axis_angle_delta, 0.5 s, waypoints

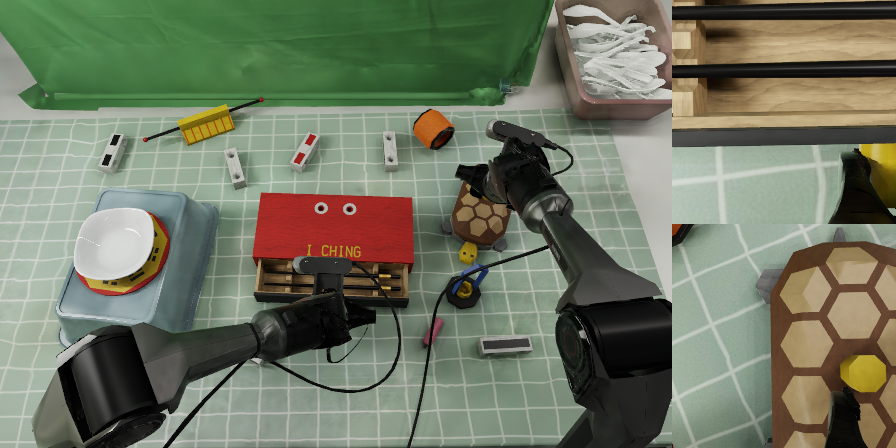R 451 -282 103, 40 -14 -91, -37 -93 -1, 38. L 256 -2 28, 36 0 -93, -3 -100 -1, 16. Camera 6 -30 848, 45 2 -89, 2 -100 -2

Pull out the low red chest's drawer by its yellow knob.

right gripper: 3.9
left position: -0.3 0.0 0.0; rotation: -0.18 0.97 -0.15 0.5; gripper: 3.7
